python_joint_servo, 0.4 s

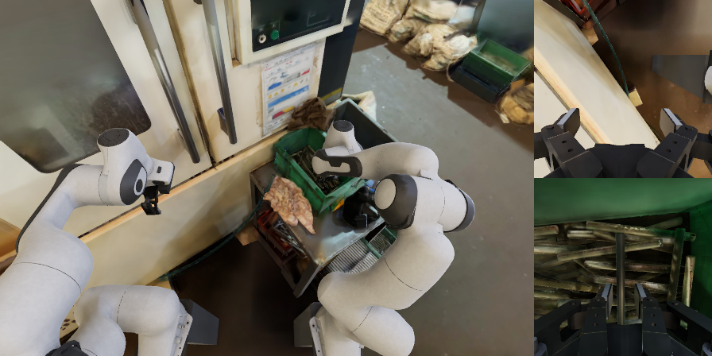R joints -38 30 39 -119 -26 139 32, 579 -301 89, -1 2 -100, -86 -51 0, 25. L joints -1 -41 1 -154 0 113 45, 331 304 314, 2 -1 -100, -100 0 -2, 85. Camera -84 -48 1138, 53 0 -85, 2 -100 1
right.servo_j([-0.670, 0.515, 0.680, -2.085, -0.460, 2.428, 0.559])
right.gripper.move(0.025)
left.servo_j([-0.014, -0.723, 0.019, -2.682, -0.004, 1.972, 0.785])
left.gripper.move(0.085)

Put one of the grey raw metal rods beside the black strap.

right.servo_j([-0.653, 0.526, 0.665, -2.068, -0.492, 2.428, 0.572])
